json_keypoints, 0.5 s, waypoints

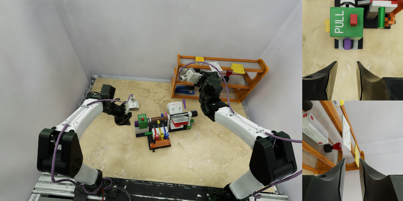R 507 -222 317, 99 -17 -2, -2 -25 97, 24. L 306 192 136, 17 -69 -71, -97 -25 1, 34. Camera -83 53 819, 62 4 -79, 8 -100 2
{"right": {"points": [388.8, -202.2, 318.9, 507.7, -216.5, 295.2, 506.5, -227.8, 338.1]}, "left": {"points": [285.9, 274.7, 220.6, 280.2, 185.4, 136.4, 332.1, 198.7, 135.7]}}

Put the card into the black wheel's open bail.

{"right": {"points": [387.3, -206.0, 318.8, 506.5, -220.2, 296.5, 504.7, -231.6, 340.5]}, "left": {"points": [285.9, 274.9, 220.6, 280.2, 185.4, 136.5, 332.1, 198.6, 135.9]}}
